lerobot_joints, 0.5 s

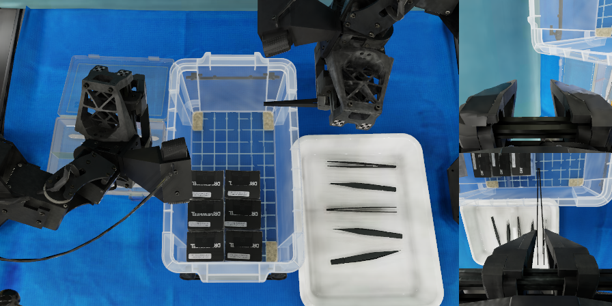R joints -19 -5 6 13 81 -19, 73 -113 246, -15 19 -97, 99 -1 -15, 8. L joints -15 -6 32 61 74 -30, 85 124 222, 79 -27 -54, -56 2 -83, 40. Camera -163 -2 766, 30 2 -95, 2 -100 -1
{"right_j1.pos": -18.8, "right_j2.pos": -4.9, "right_j3.pos": 6.5, "right_j4.pos": 12.8, "right_j5.pos": 81.3, "right_j6.pos": -18.8, "right_grip.pos": 12, "left_j1.pos": -15.5, "left_j2.pos": -6.5, "left_j3.pos": 31.9, "left_j4.pos": 60.7, "left_j5.pos": 74.0, "left_j6.pos": -29.7, "left_grip.pos": 58}

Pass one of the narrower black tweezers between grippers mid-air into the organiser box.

{"right_j1.pos": -25.6, "right_j2.pos": 10.0, "right_j3.pos": -15.2, "right_j4.pos": 16.0, "right_j5.pos": 89.6, "right_j6.pos": -24.3, "right_grip.pos": 0, "left_j1.pos": -14.9, "left_j2.pos": 3.4, "left_j3.pos": 26.1, "left_j4.pos": 76.5, "left_j5.pos": 79.8, "left_j6.pos": -33.1, "left_grip.pos": 60}
